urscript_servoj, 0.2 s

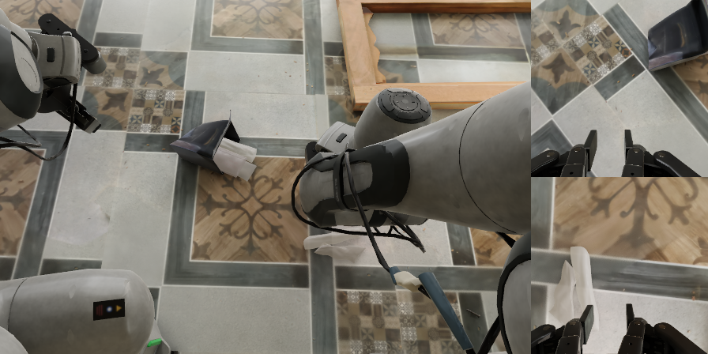R joints 19 -2 0 -164 7 160 -95, 327 -126 68, -4 4 -100, 96 28 -3, 39. L joints 19 -28 6 -164 -11 143 62, 350 370 202, 18 -10 -98, -50 -87 0, 33. Camera 3 -2 862, 41 5 -91, 18 -98 3
servoj([0.3322, -0.0402, 0.0001, -2.8650, 0.1281, 2.7924, -1.6530]) # right
rq_move(143) # right
servoj([0.3336, -0.4815, 0.1059, -2.8596, -0.1948, 2.4947, 1.0894]) # left
rq_move(162) # left

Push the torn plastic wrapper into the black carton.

servoj([0.3178, 0.0038, -0.0558, -2.9657, 0.2375, 2.9552, -1.9484]) # right
rq_move(141) # right
rq_move(164) # left
